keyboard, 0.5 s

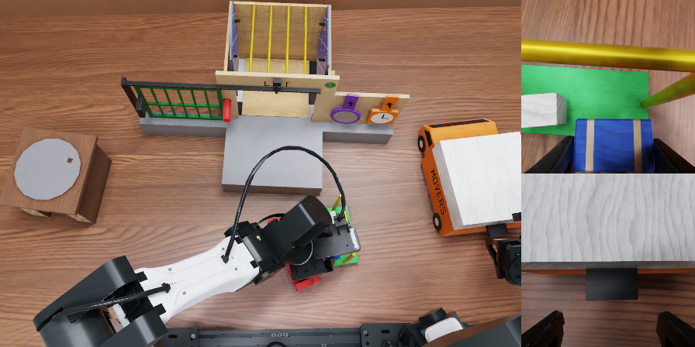R 438 788 144, -6 85 53, 99 0 12, 60. L 120 835 141, 60 79 12, 20 -1 -98, 43. Camera 893, 0 94 33, 100 0 0

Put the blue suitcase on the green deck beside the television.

R> x1 L> d9 f13 w1 x5
